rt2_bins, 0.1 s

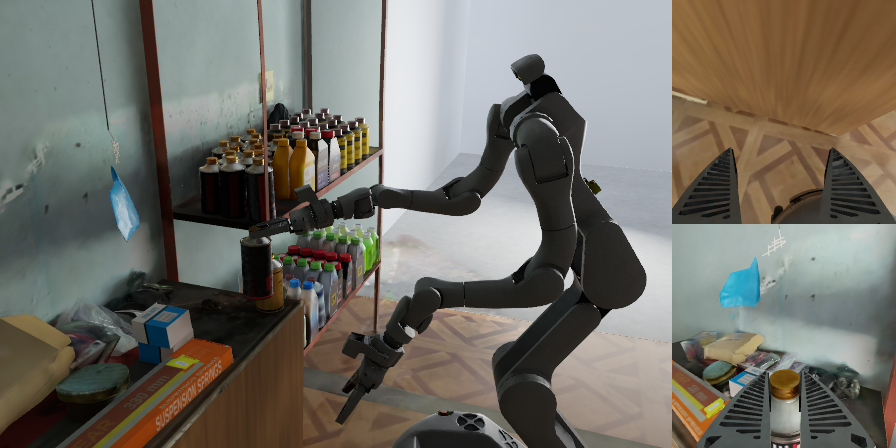R 748 -64 50, 92 33 -21, 33 -94 -5, 40. L 447 216 -323, 51 -2 -86, -1 -100 2, 119. Base. Camera 282 1613 706, 12 -93 -34, -99 -13 0

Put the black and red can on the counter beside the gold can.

0 132 128 111 127 128 122 255 128 128 128 128 128 128 3 128 128 128
